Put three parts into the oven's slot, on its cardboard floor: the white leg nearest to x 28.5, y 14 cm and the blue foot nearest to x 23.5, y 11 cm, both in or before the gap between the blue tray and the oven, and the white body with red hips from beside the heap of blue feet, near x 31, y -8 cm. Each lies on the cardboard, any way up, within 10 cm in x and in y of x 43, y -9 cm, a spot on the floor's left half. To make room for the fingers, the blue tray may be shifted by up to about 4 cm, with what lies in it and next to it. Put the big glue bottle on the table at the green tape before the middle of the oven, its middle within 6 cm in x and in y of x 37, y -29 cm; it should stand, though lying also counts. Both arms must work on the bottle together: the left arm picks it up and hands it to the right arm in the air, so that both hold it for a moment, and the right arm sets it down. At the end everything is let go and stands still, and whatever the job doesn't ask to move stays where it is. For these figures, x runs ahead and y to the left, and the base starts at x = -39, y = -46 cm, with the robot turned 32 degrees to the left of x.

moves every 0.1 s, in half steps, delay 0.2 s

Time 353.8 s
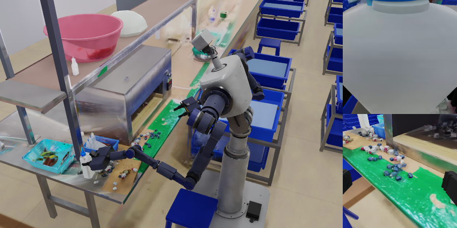C534 R505802695410531469468501595082e655791739 L376800581409535522523499597057e522803536 E500546

L592484529500536500490
L607500529500540500490
L611500532498542501490
L609502539498542501490
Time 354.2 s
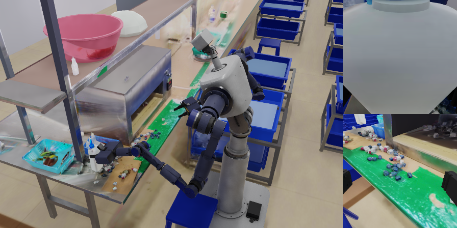C534 R505802695410531469468501595082e655791739 L393794587417534544546499589057e525800518 E500546

L608500546500544500490
L603500554500544500490
L596498564500544500490
L587498574500544500490
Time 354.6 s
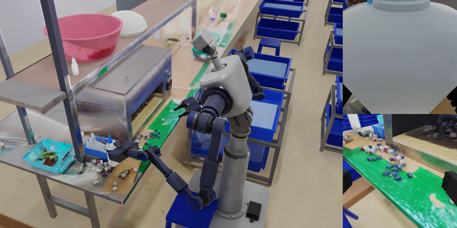C534 R505802695410531469468501595082e655791739 L416794598436534569573499568057e525792494 E500546

L580498582498544501490
R486502488501490502500 L573496587498544501490
R474504478501480502500 L568494591500542500490
R462506471499468503500 L566494591501542502490
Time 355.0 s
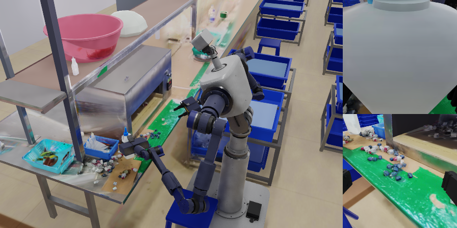C534 R504802693411531466465501594082e650791745 L436794617463534586592499539057e510781483 E500546

R452504464499460503500 L565494592501544502490
R446506464500456504500 L564492590502544499490
R443504461498452505500 L565490592502542499490
R444506476497452503500 L566490594502542499490
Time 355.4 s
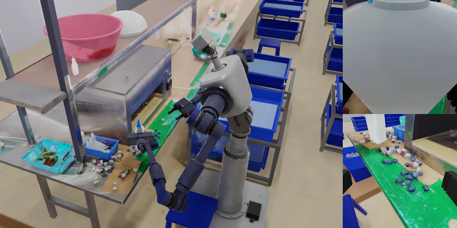C534 R495804685424528442439500580082e628789766 L452795637495534594600499506057e488773488 E500546

R445504488494454502500 L568490595502542499490
R455504495492460501500 L562492587501536497490
R461504501494464500500 L558492578502534499490
R468502502496472500500 L544494560500526500490
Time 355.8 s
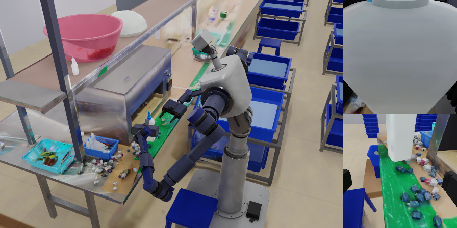C534 R484806682448525418416499554082e603785775 L466794656524534591597499475057e474773505 E500546

R477498501496480502500 L532494545500518500490
R489500500498490501500 L516496522502508499490
L505496507
hold
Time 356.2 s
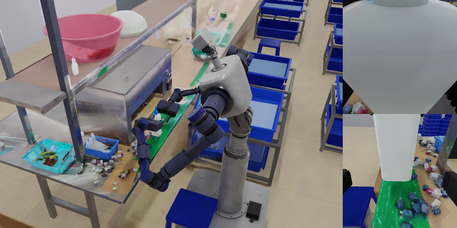C534 R479807682461523411408500540082e591786772 L473793665537533587592499461057e470775518 E500546

hold
hold
R490500476
R482500451
R478498438
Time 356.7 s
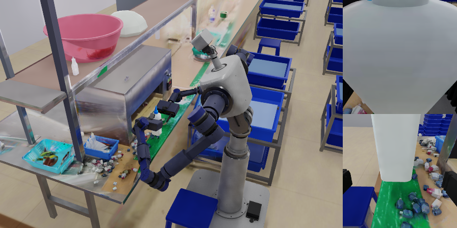C534 R478807680461523411408500540082e589787770 L473793665536533587592499462057e470775519 E500546

R477498434
R480498441
R482498451
R489500474498500501460
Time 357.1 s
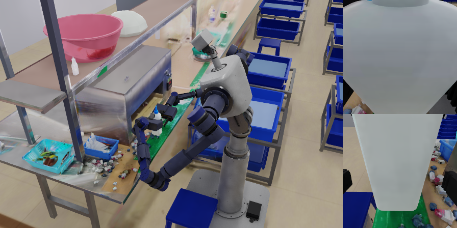C534 R474807667462523411408500540082e584789763 L473793666536533587592499462057e470775519 E500546

R499500492498500501460
R502500499500500500460
R500500500500500500464
R498500501500500500464
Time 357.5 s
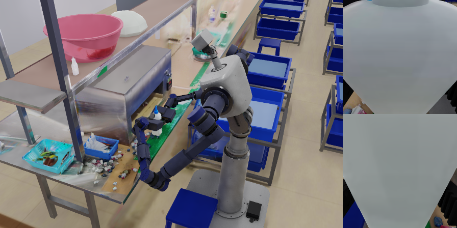C534 R472806663462522410408500539057e581790760 L473793665536533587592499462057e470775519 E500546

R500500500500500500464
hold
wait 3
L498500501500500500521
L500500500500502500521
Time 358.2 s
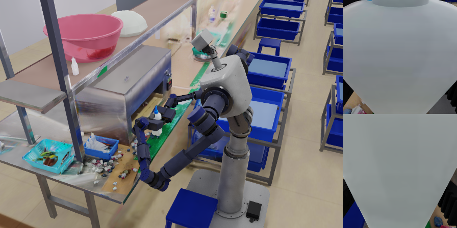C534 R472806663462522410408500539057e582790760 L473793665536533587592499462057e470775519 E500546

L500500500500500500515
hold
hold
hold
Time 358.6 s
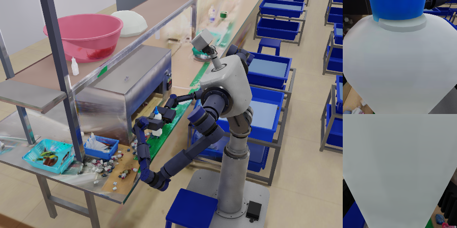C534 R473808664462523410408500539057e583790760 L473792666536532587592499462077e471775518 E500546

R508500525 L489498474
R520500548 L478496448
R527504575502504499490 L465500421496494500500
R530504593502506499490 L455502404494486500500
R527508606500510500490 L455514419488468498493
